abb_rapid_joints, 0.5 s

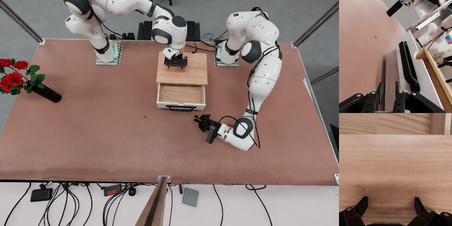R joints 36 24 35 -101 -17 120 79, 255 64 208, 1 -1 -100, -5 -100 1, 89. L joints 5 66 -21 -60 -41 86 69, 597 207 132, -54 -77 -35, -61 8 79, 27. Camera 874 30 1050, -32 0 -95, -1 100 0
T_ROB_R: MoveAbsJ [36.1,24.5,34.8,-101.3,-16.8,120.3,79.4], vmax, fine, tool0;
T_ROB_R: g_MoveTo 88.7;
T_ROB_L: MoveAbsJ [5.1,65.8,-20.8,-60.2,-40.7,86.4,69.3], vmax, fine, tool0;
T_ROB_L: g_MoveTo 26.6;

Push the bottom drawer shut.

T_ROB_R: MoveAbsJ [36.2,26.5,34.1,-103.2,-17.8,124.3,80.2], vmax, fine, tool0;
T_ROB_R: g_MoveTo 88.4;
T_ROB_L: MoveAbsJ [6.2,67.4,-18.6,-65.8,-35.4,84.5,81.0], vmax, fine, tool0;
T_ROB_L: g_MoveTo 0.1;
